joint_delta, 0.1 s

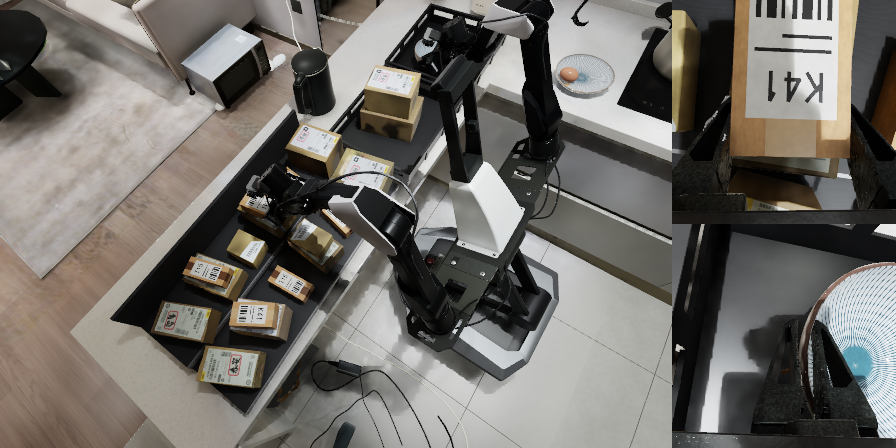R joints -14 96 -42 -44 12 -15, 455 -404 55, 82 -4 -57, 10 -97 20, 7. L joints 5 89 -78 13 5 -6, 466 382 133, 65 14 -75, 20 -98 -1, 56. Camera -2 564 929, 33 -28 -90, -79 -60 -11

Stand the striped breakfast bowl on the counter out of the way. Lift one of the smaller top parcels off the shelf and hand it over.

R509472433599484500493 L491489427581495517459
